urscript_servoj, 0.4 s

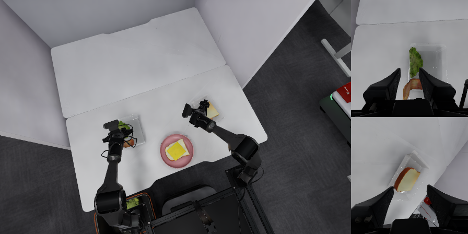R joints 27 112 -79 -37 61 -3, 406 -236 125, 31 -41 -86, 65 -57 51, 82. L joints -8 110 -73 19 32 -25, 461 264 117, 49 10 -87, 3 -99 -10, 45. Camera 142 34 1103, 28 -11 -95, -35 -94 0
servoj([0.4789, 1.9540, -1.3786, -0.6537, 1.0670, -0.0458]) # right
rq_move(45) # right
servoj([-0.1348, 1.9198, -1.2819, 0.3371, 0.5502, -0.4320]) # left
rq_move(140) # left

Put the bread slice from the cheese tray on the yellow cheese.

servoj([0.3293, 1.9838, -1.5139, -0.3953, 1.0974, -0.6254]) # right
rq_move(0) # right
rq_move(141) # left
